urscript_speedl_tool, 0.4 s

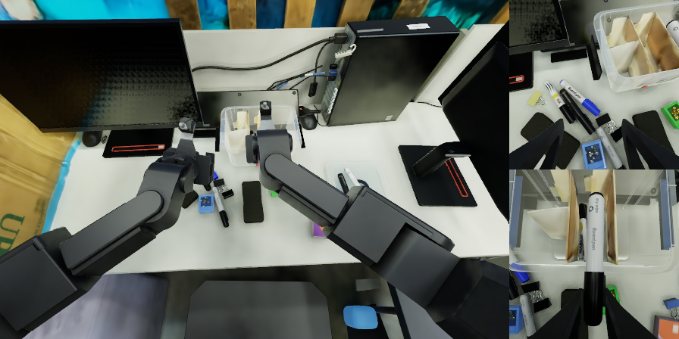R 30 500 351, -3 86 52, 100 -1 7, 23. L -137 481 310, 10 70 71, 99 1 -15, 59. Base. Camera 653, 0 86 50, 100 0 0

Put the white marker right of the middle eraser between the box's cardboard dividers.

speedl(in_tool([0.057, 0.001, 0.039, -0.01, -0.04, 0.01]), a=5) # right
rq_move(207) # right
speedl(in_tool([-0.003, 0.003, -0.001, -0.01, -0.01, -0.01]), a=5) # left
rq_move(102) # left
set_base([0.000, 0.000, 0.000])
